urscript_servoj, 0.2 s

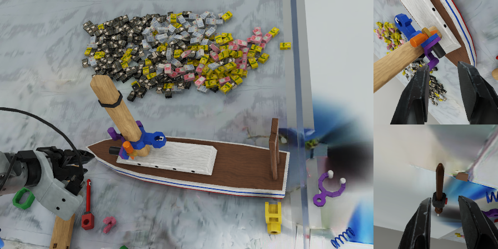R joints -21 -74 81 29 -97 10 -7, 197 -383 56, 49 -7 -87, -15 98 -17, 25. L joints -32 80 -51 -25 34 2 -34, 282 149 166, 53 -32 -79, -48 65 -59, 25. Camera 0 -198 717, 53 25 -81, 14 -97 -21
servoj([-0.3658, -1.2922, 1.4173, 0.4989, -1.6909, 0.1719, -0.1176]) # right
rq_move(177) # right
servoj([-0.5567, 1.4014, -0.8893, -0.4362, 0.5955, 0.0265, -0.5859]) # left
rq_move(176) # left

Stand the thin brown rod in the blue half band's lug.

servoj([-0.3610, -1.2997, 1.4213, 0.5070, -1.6949, 0.1711, -0.1150]) # right
rq_move(178) # right
rq_move(174) # left
